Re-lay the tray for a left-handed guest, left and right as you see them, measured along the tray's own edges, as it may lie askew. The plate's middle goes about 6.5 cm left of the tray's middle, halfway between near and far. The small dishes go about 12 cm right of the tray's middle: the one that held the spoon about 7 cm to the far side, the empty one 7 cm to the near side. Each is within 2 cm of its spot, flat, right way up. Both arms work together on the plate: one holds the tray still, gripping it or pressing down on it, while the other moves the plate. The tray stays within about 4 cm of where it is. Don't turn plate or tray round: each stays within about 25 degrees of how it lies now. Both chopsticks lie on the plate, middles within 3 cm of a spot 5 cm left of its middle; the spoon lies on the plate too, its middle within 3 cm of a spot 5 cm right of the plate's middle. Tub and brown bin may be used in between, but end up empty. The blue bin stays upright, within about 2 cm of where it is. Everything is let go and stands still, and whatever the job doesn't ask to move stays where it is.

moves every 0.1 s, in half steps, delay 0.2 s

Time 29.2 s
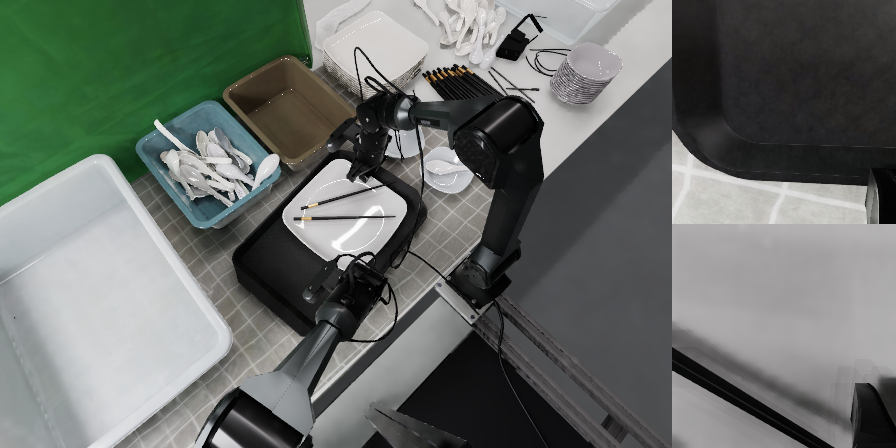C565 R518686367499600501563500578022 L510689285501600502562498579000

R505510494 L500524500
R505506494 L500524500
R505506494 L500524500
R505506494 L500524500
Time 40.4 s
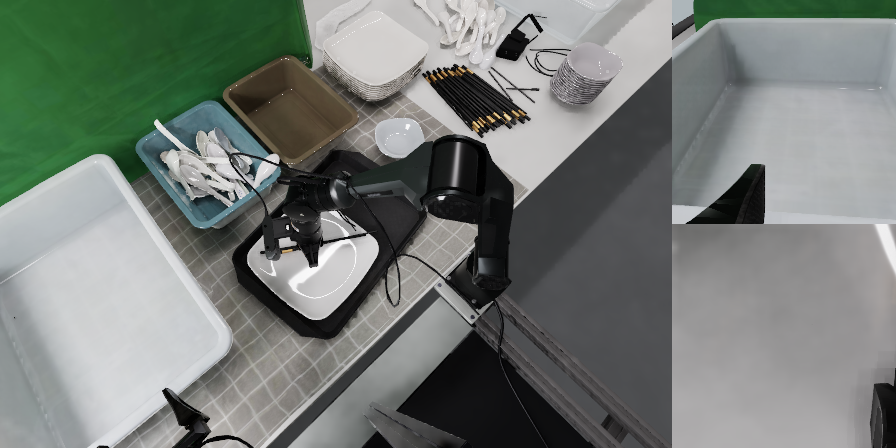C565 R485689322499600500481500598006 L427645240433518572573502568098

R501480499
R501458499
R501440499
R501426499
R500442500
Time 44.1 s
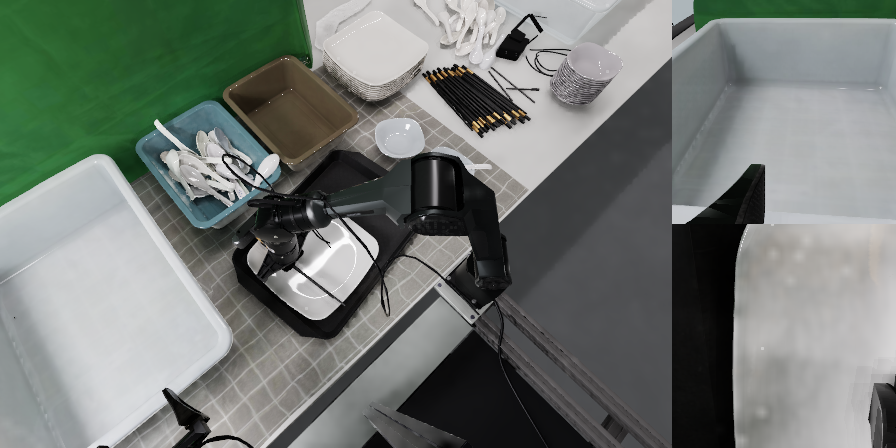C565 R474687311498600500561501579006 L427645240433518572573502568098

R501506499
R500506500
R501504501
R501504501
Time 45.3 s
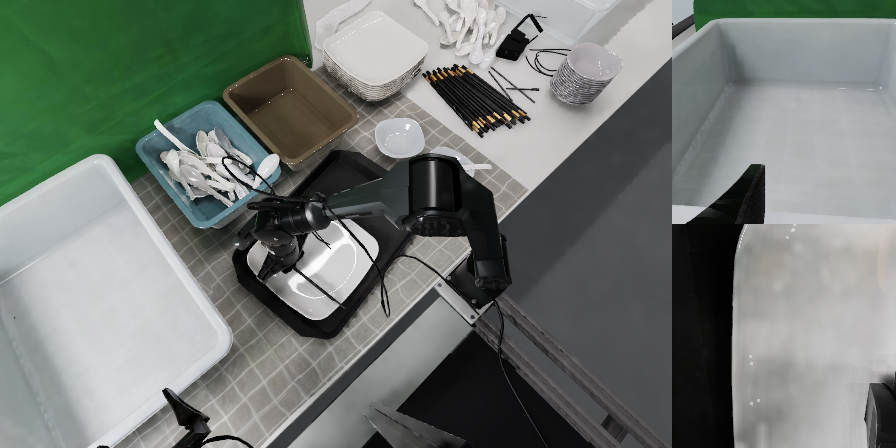C565 R474688311500600500561500579014 L427645240433518572573502568098

R496488502
R497488500
R497466500
R499444501
R510426507500498500500
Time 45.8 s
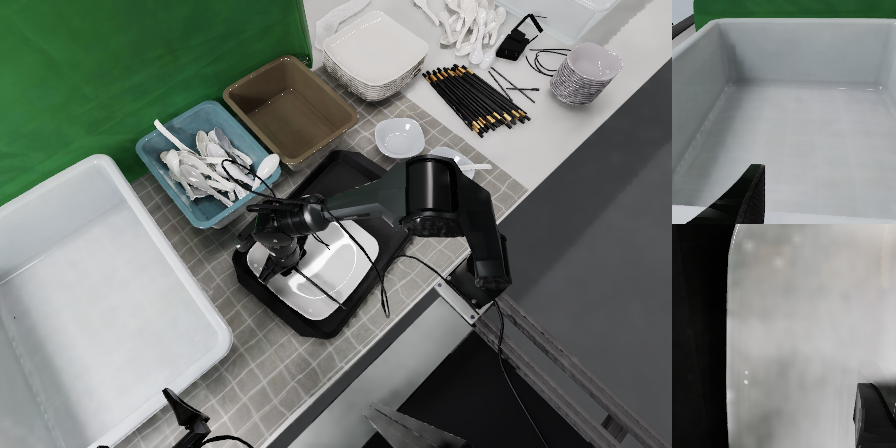C565 R474689311500600500561500579019 L427645240433518572573502568098

R523418513500494500500
R564438533500488497500
R601460556500484497500
R630482568500482494500
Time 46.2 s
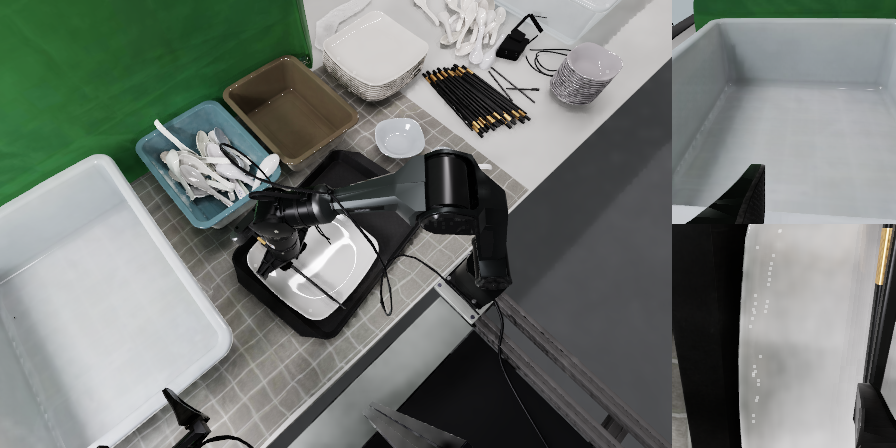C565 R476678311498600501559501581019 L427645240433518572573502568098

R633492571500482497500
R628494570500482500505
R624492568499480501505
R624492568499480501500
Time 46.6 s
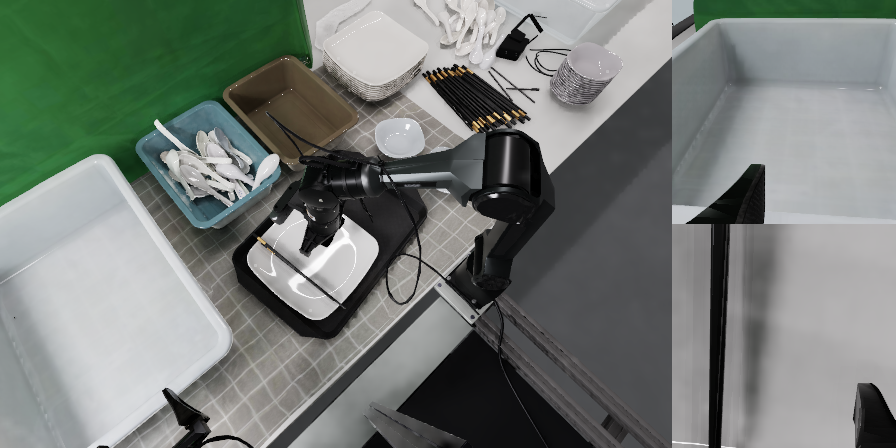C565 R497674322501600500551499586021 L427645240433518572573502568098

R624492568499480501500
R625494567499480501500
R625494564499480501500
R625494564500480500505
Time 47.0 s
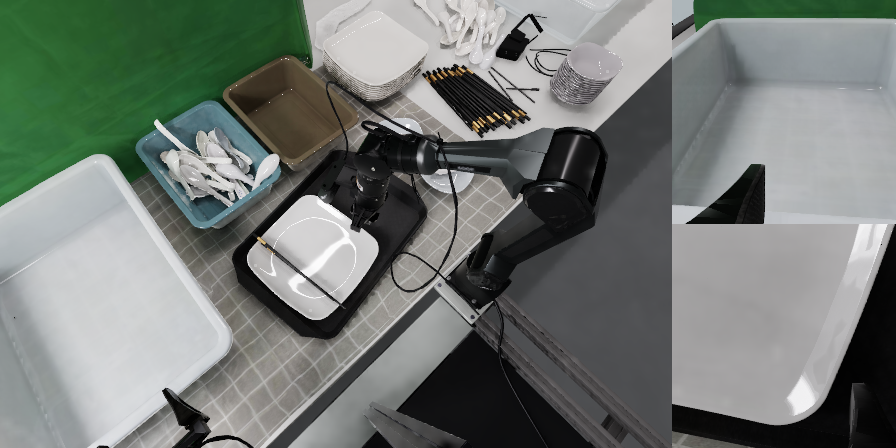C565 R519672335501600500541499591024 L427645240433518572573502568098

R625494564500480500505
R625494564497480500500
R627494563497478500500
R628494561497478500500
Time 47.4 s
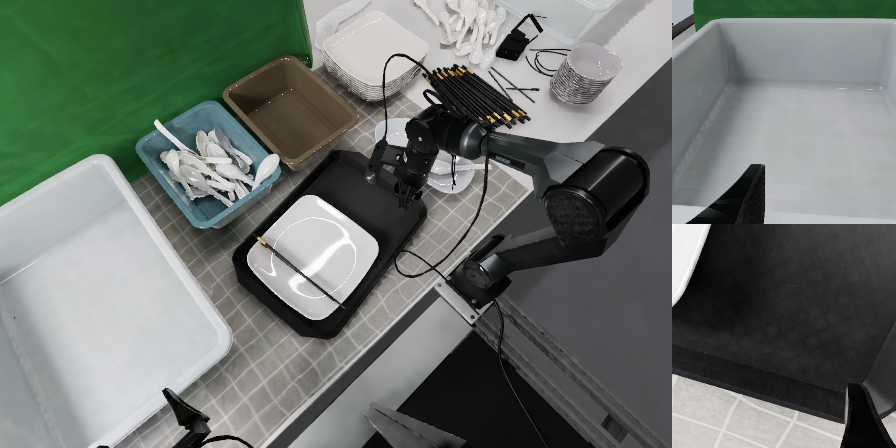C565 R541671347501600501532499595028 L427645240433518572573502568098

R626492560497478500500
R625492564497480500500
R624494566496480502500
R622500564496480502505
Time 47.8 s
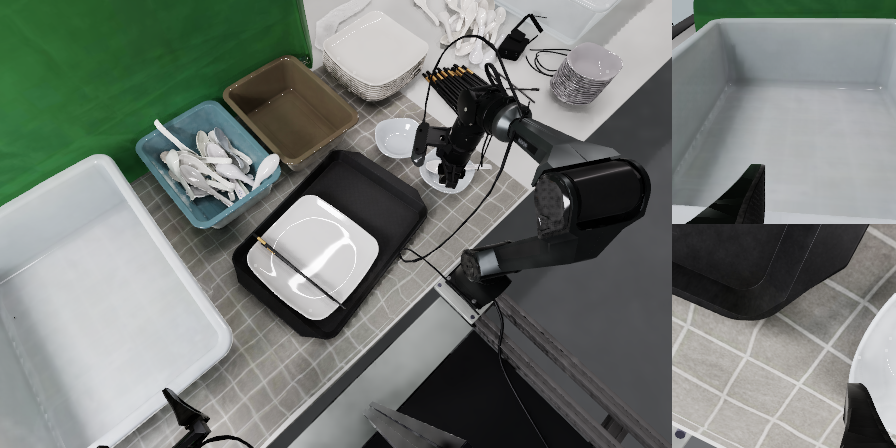C565 R563670359501600502521498598028 L427645240433518572573502568098

R618506563496480502505
R596514552496484502500
R576518541496486502500
R541514523497492503500
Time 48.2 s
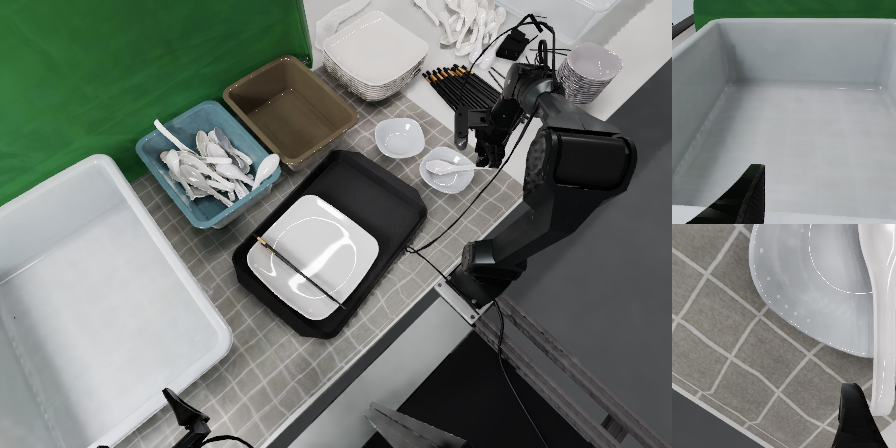C565 R584670370502600502510498599032 L427645240433518572573502568098

R518508513
R505504507
R500502506
R499502504
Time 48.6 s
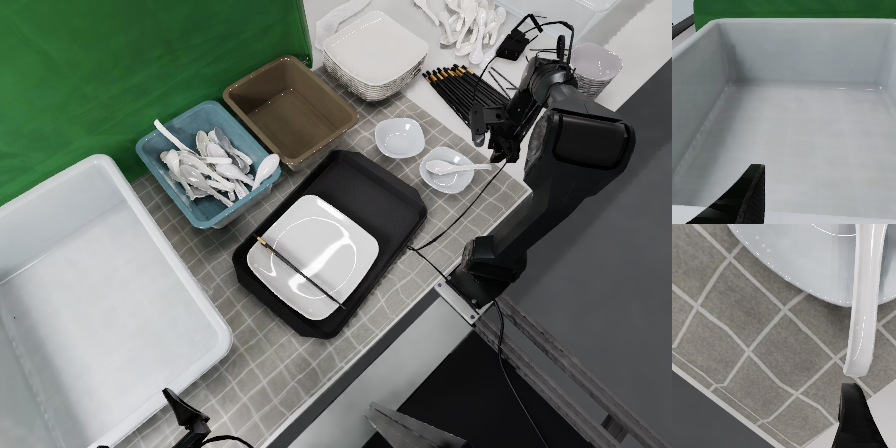C565 R591672373502600500505500600032 L427645240433518572573502568098

R499502504
hold
hold
hold
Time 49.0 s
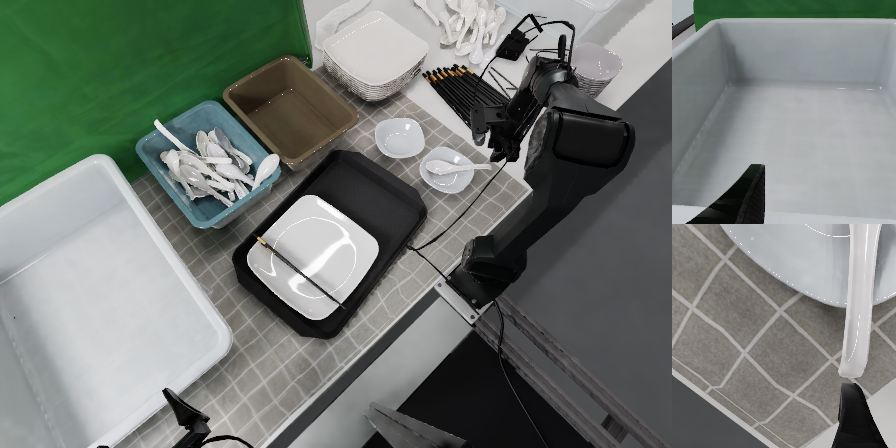C565 R592672374501600500506500600032 L427645240433518572573502568098

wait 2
R491518492499508501500
R481536485499514501500
R482554484499512501500
R488560489499508501500
R493552496
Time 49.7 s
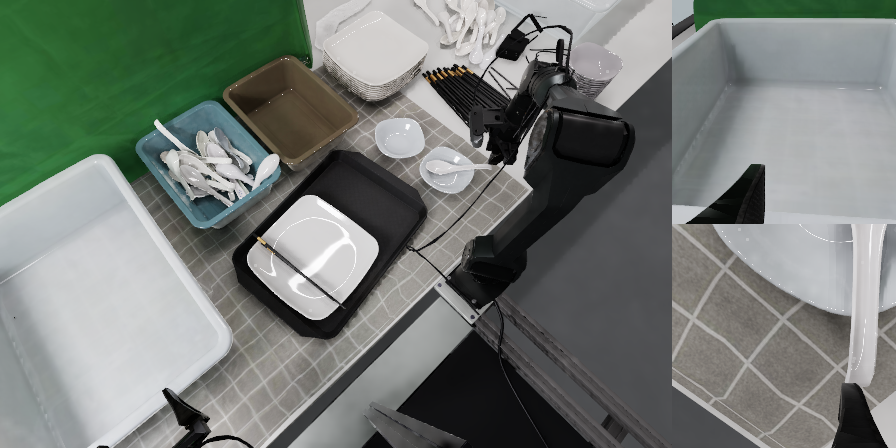C565 R591675373500600500510500600032 L427645240433518572573501568098

R494544497
R493528496
R494516495
R494508495499500499491
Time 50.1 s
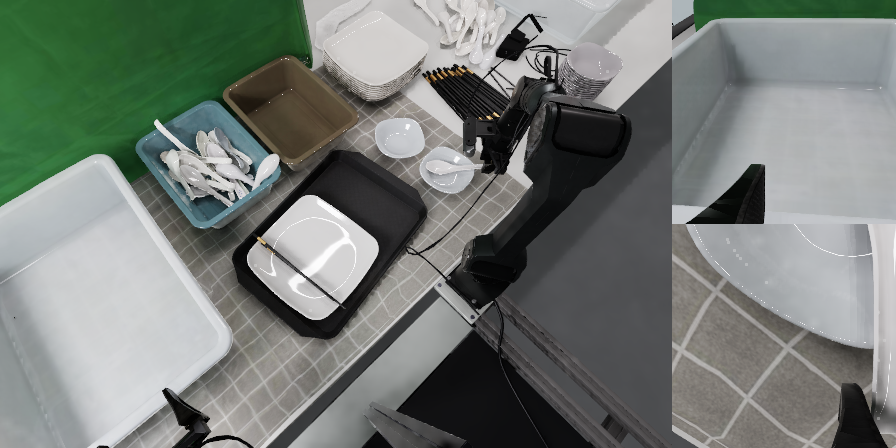C565 R590683373500600500512500599032 L427645240433518572573501568098

R495506493497500500491
R494506492497500500495
R495506490
R495504493
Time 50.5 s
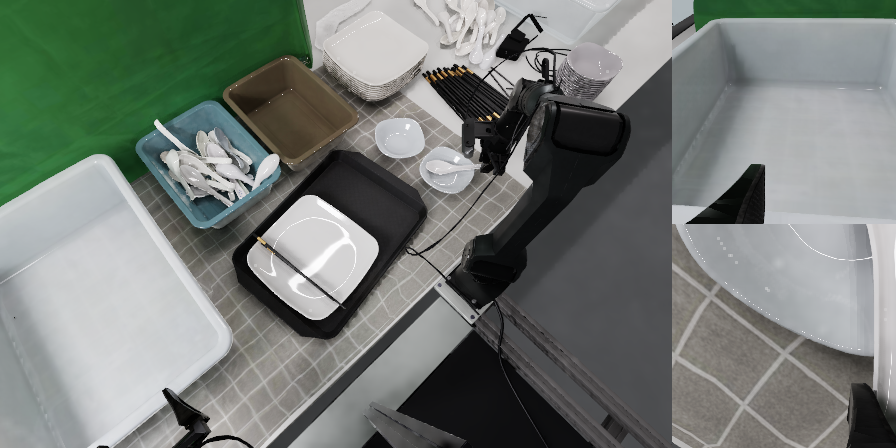C565 R590683373500600500512500599025 L427645240433518572573501568098

R498502496
R500500500500500500476
R500500500500500500476
R500500500500500500488
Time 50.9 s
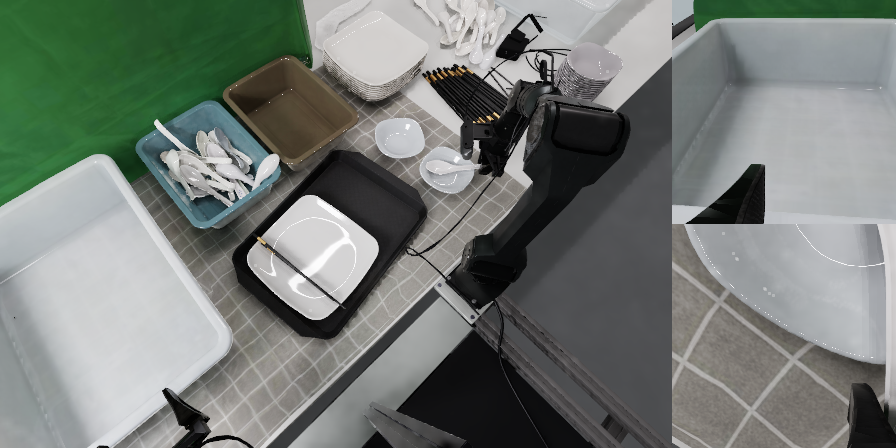C565 R589684372500600499512501599018 L427645240433518572573501568098

R500500500500500500489
R500500500500500500489
R500476500
R501454499
R500434500
R501422501
R500442500
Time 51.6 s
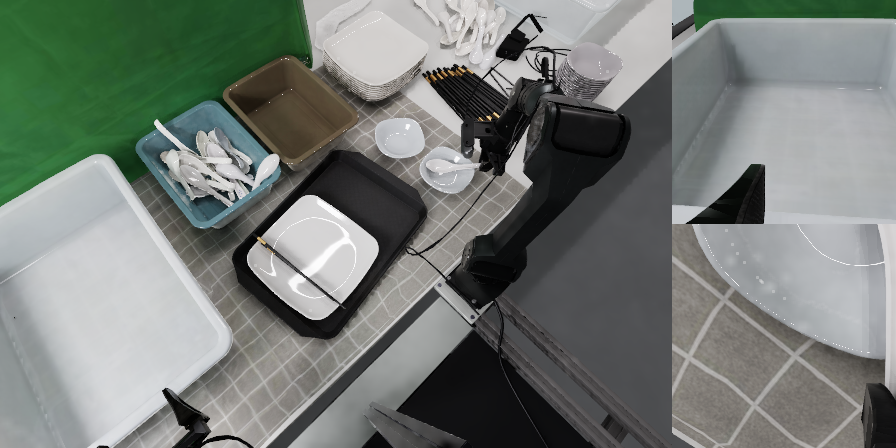C565 R589681372499600499512501599012 L427645240433518572573501568098

R501466499
R501482499
R501486501
R501486501
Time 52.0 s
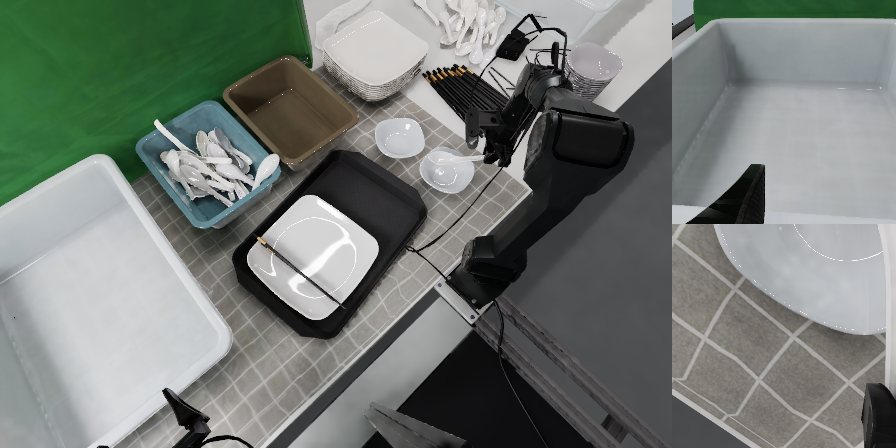C565 R589675372499600499512501599012 L427645240433518572573501568098

R501486501
R501488501
R501492501
R501496501
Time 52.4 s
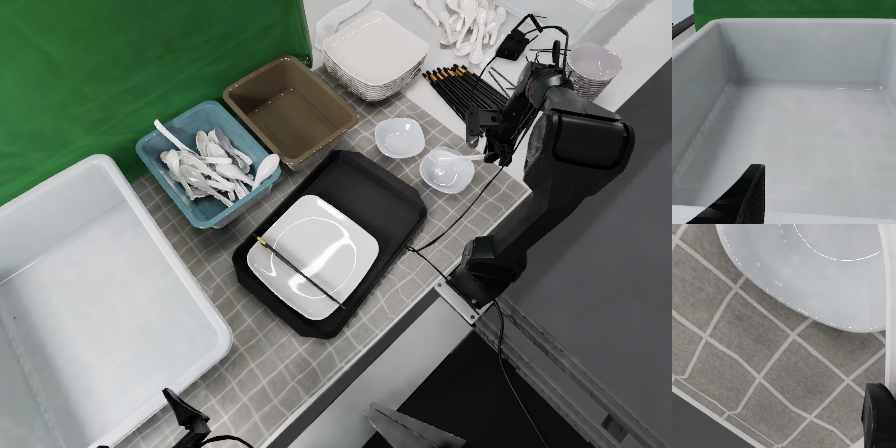C565 R589674372499600499512501599012 L427645240433518572573501568098

hold
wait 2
R476500484501506501490
R452500467500510503490
R416504444500516506490
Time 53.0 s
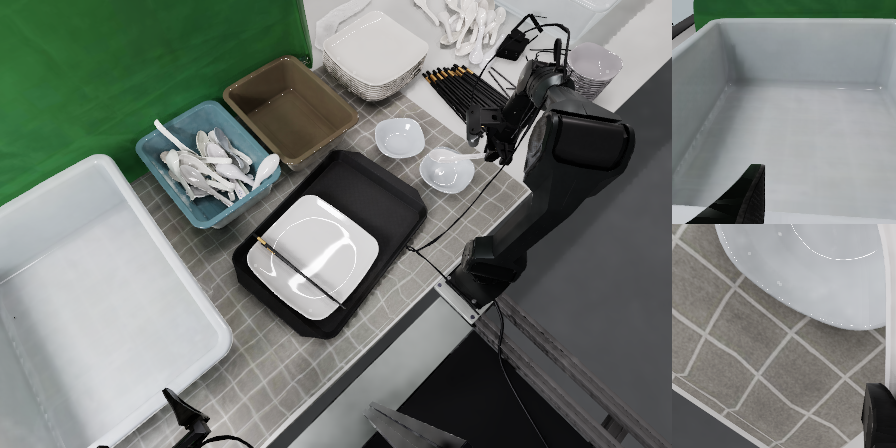C565 R589673372499600500513500599012 L427645240433518572573501568098

R393506431502518510490
R381508426503522511490
R378506426505524512490
R377506427505526512490
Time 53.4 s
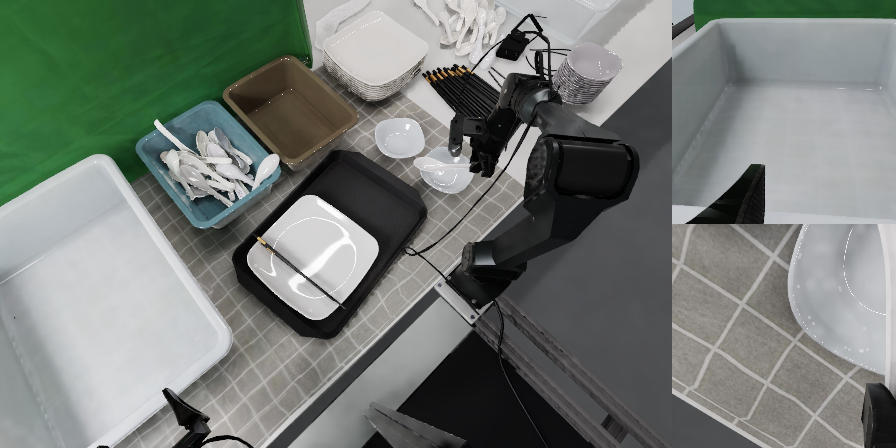C565 R576672362498600500519501598012 L427645240433518572573501568098

R377506427504528514490
R377506427504528514490
R377506424502528513490
R377506424502528513490
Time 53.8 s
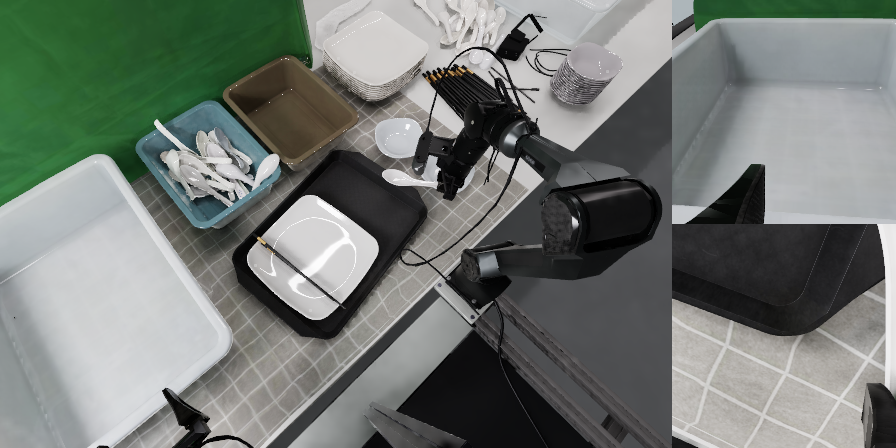C565 R556672350493600503531500595012 L427645240433518572573501568098

R380506424502530513490
R381506426505530512490
R383506427505528512490
R381506428505528512490
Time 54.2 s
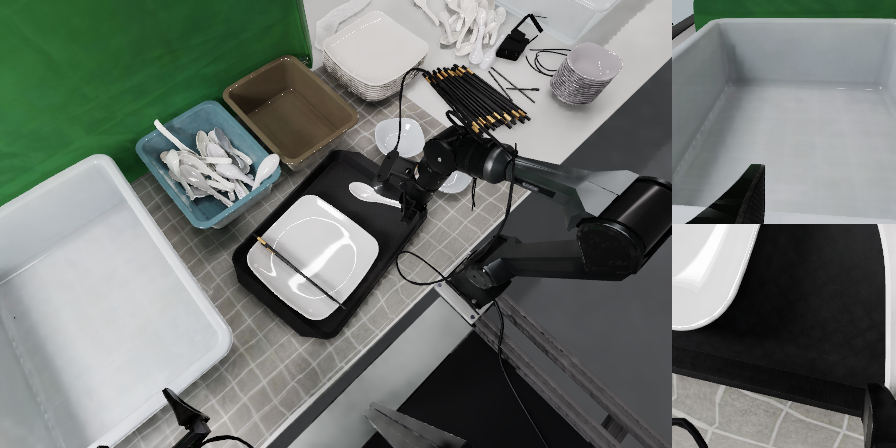C565 R535672336488599505544501590012 L427645240433518572573501568098

R377504430503526511490
R383522435503524511490
R392542441502522510490
R429564463502514507490
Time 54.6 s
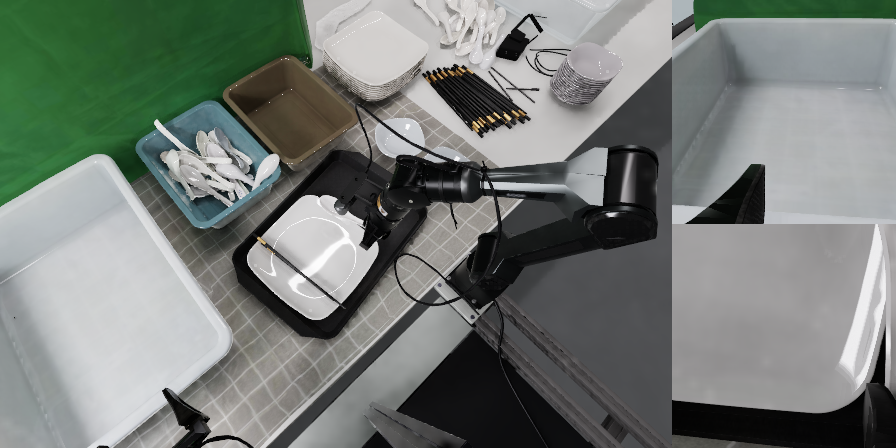C565 R517672324485598509556501583012 L427645240433518572573501568098

R459576482502506504490
R481570494
R494562497
R498540496
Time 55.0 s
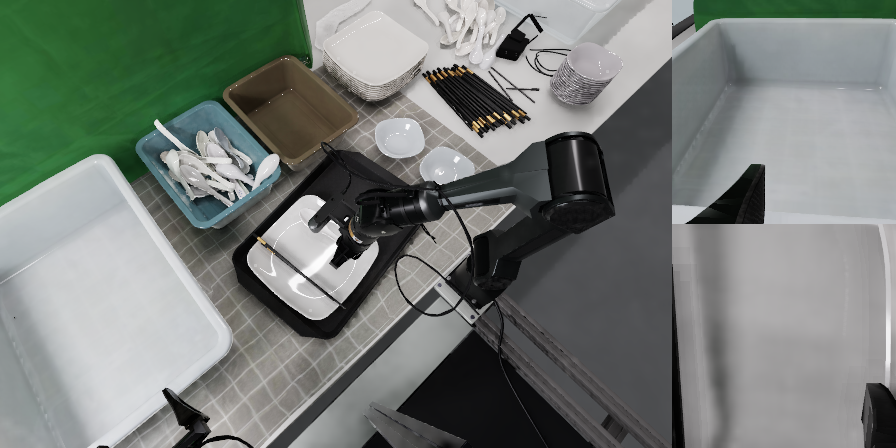C565 R506681318483598512563501578012 L427645240433518572573501568098

R498524496
R500514497
R501512496
R503512497
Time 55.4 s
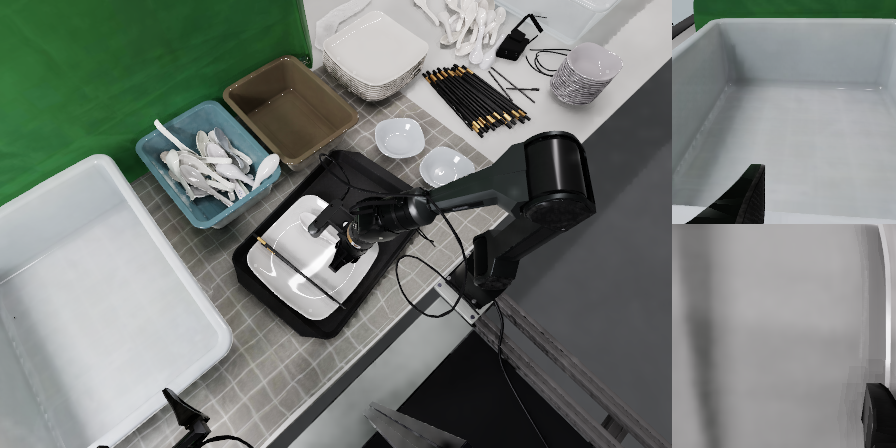C565 R506686318483598513563501578012 L427645240433518572573501568098

R503514497
R503510497
R501506499
hold
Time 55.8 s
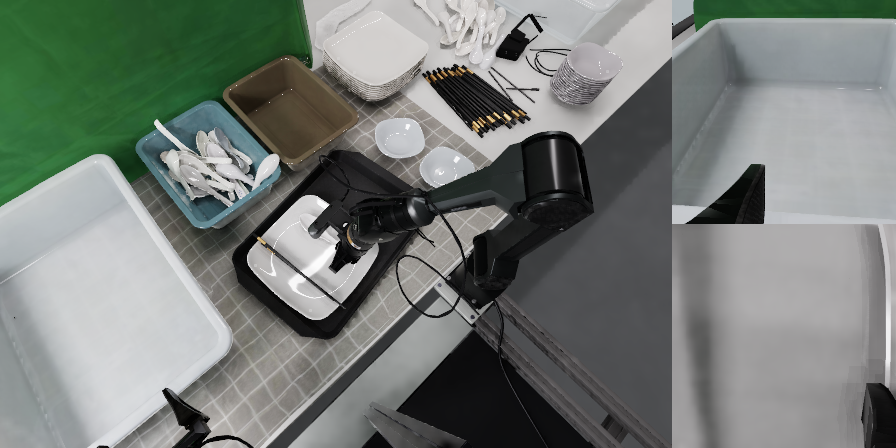C565 R506687318483598512562501578012 L427645240433518572573501568098

hold
hold
R500500500500500500515
R500500500500500500515
R500500500500500500511
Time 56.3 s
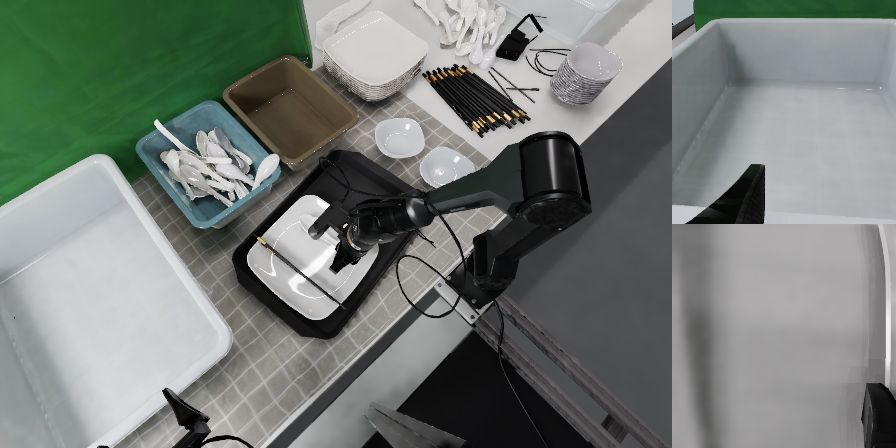C565 R506687318483598512562501578014 L427645240433518572573501568098

hold
hold
hold
R504478496
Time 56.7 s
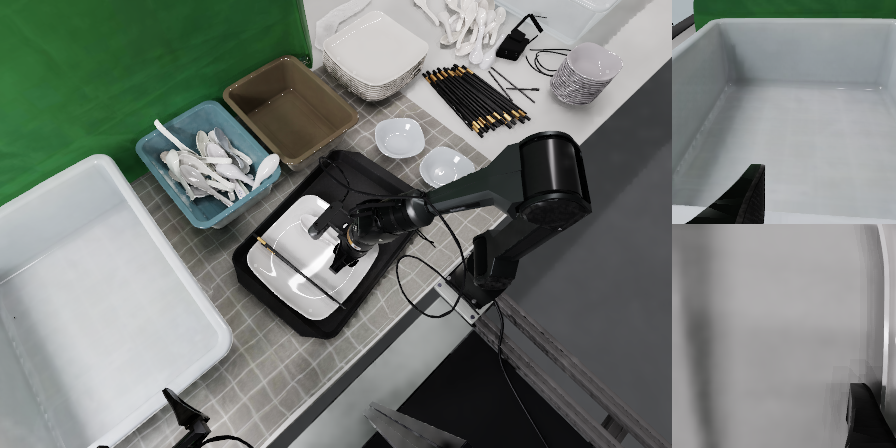C565 R506687318483598512562501578026 L427645240433518572573501568098

R508458494
R513434498497508503500
R513418501493516507500
R545432524488528513500
R580452545484536515500
R609474561484538515500
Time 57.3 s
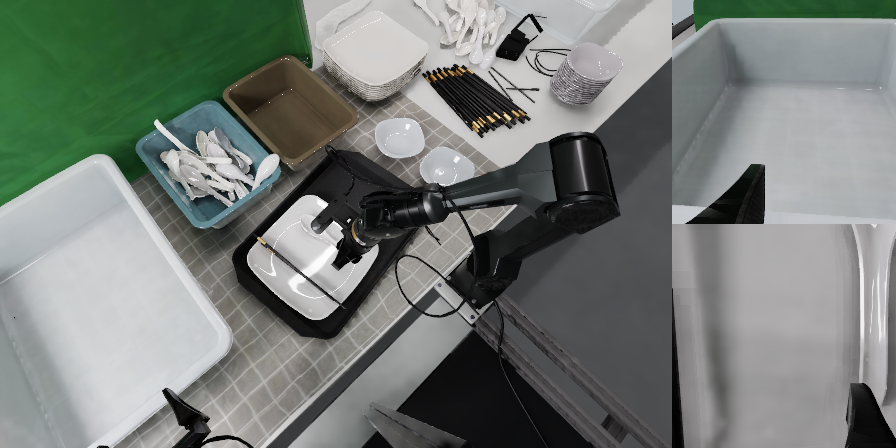C565 R508678318481597512565503576026 L427645240433518572573501568098

R619488562484538515500
R615492560482536517500
R608492557484534518500
R601490553485532519500
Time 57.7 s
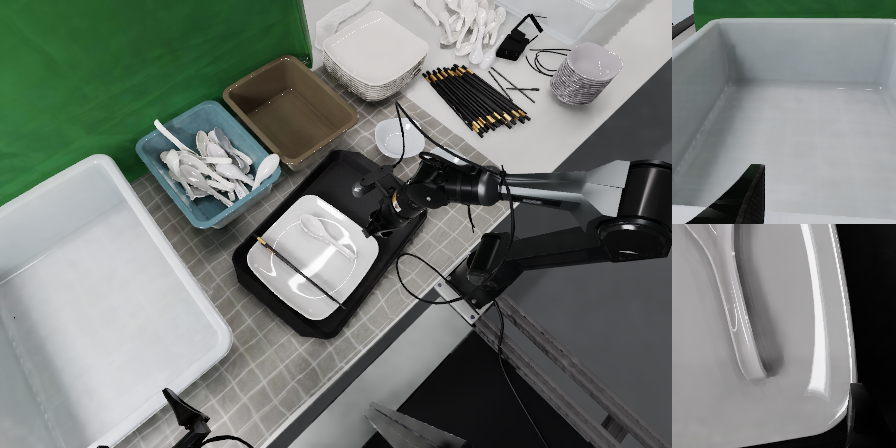C565 R526674330475596510580515558026 L427645240433518572573501568098

R598490550485530519500
R599490554485532519500
R604490558486532522500
R605490565486534522500
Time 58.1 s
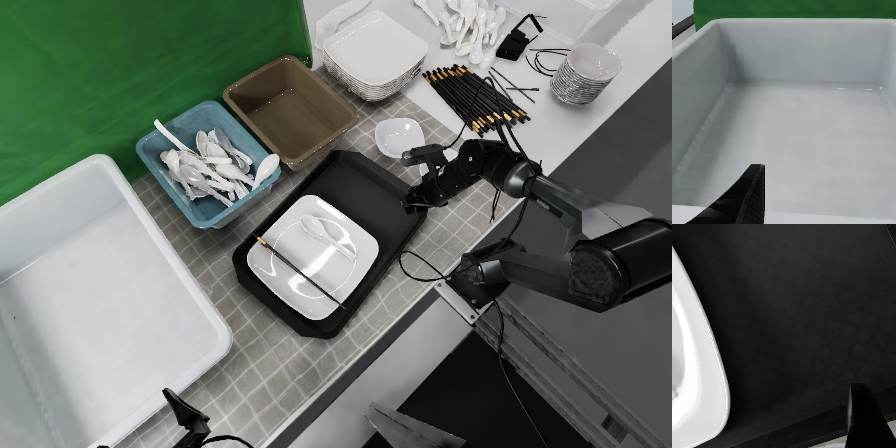C565 R545673341469595509590526536026 L427645240433518572573501568098

R606486571488534522500
R607486572488536522496
R609486574488538522500
R604498572488538522500
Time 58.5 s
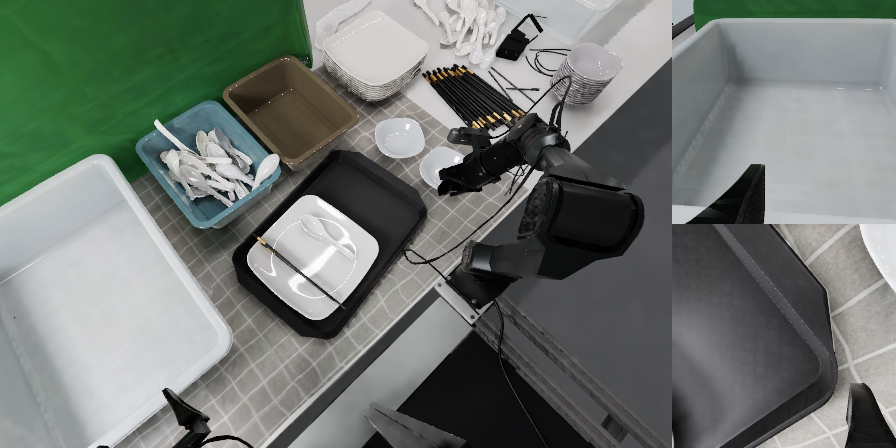C565 R564674351462592507592537513025 L427645240433518572573501568098

R600508568488536522500
R579516555491530519500
R560520544494524516500
R530510527496516510500
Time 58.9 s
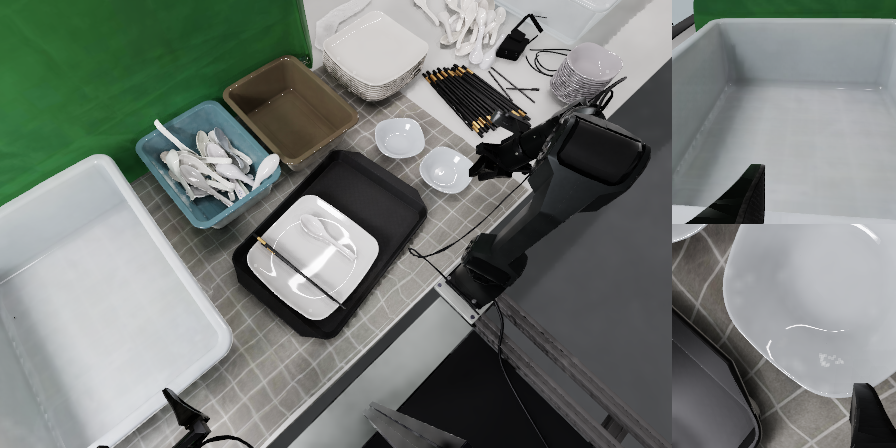C565 R583675363455589509588546490023 L427645240433518572573501568098

R511498515499508507500
R501490511502504504500
R499490510503504505500
R497490506503504505500
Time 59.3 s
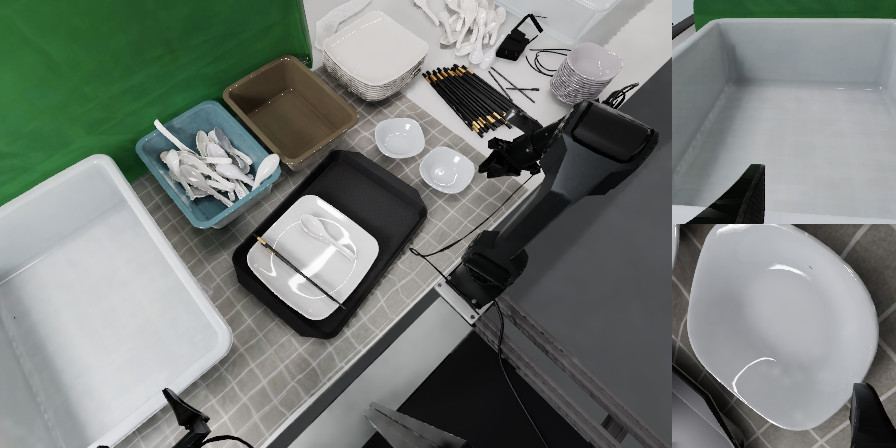C565 R588679366453588509586548482023 L427645240433518572573501568098

R497490506503504505500
R497492506
R499494504
R499496501
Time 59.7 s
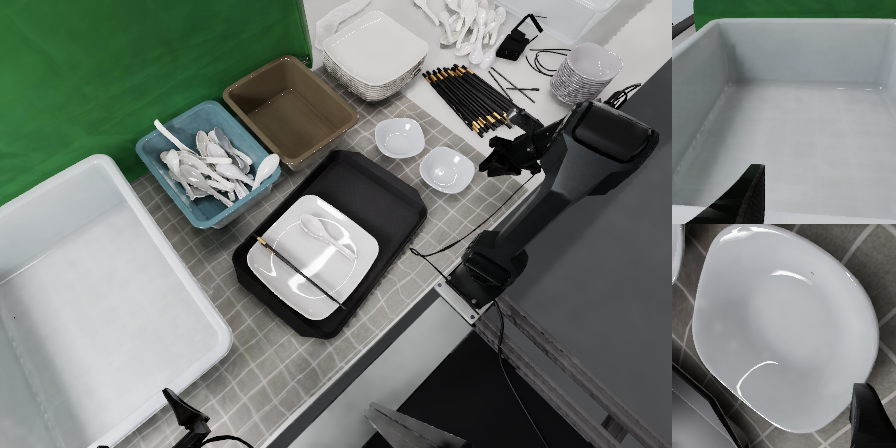C565 R588678367452587511585549481023 L427645240433518572573501568098

hold
hold
hold
R490518505
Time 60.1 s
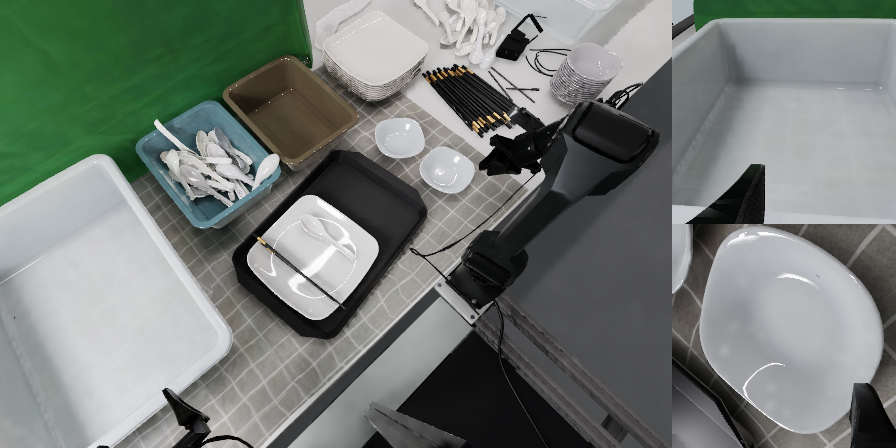C565 R588677367451586512584550481023 L427645240433518572573501568098

R481538510500498500500
R475550510
R474554508
R479546505
R483538504
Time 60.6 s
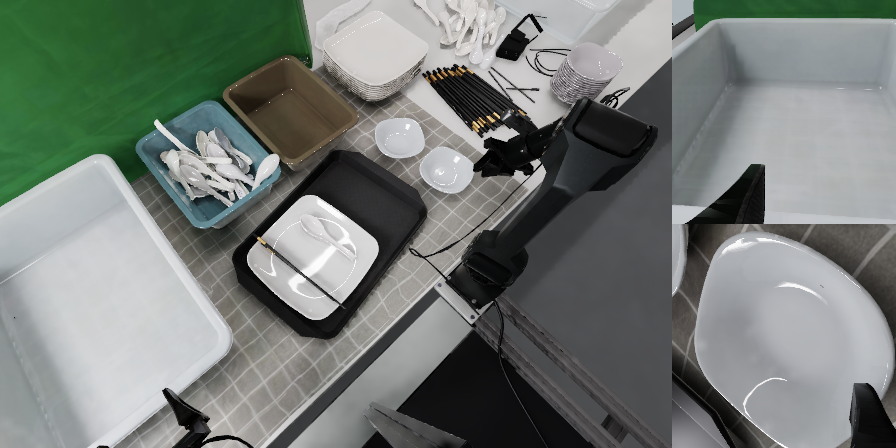C565 R586682369450586512584551481023 L427645240433518572573501568098

R489526501
R493516499
R497510497499500499492
R497508497499500499492
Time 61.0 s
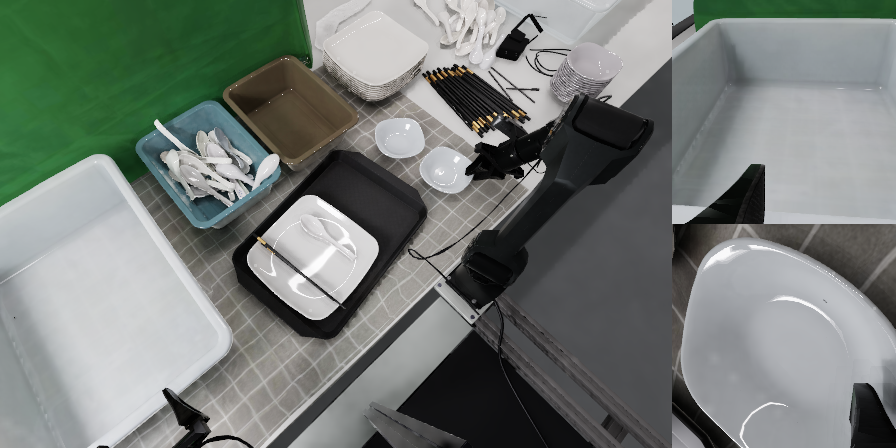C565 R584687370450586512584551481023 L427645240433518572573501568098

R497508497
R497508497
R497506497
hold
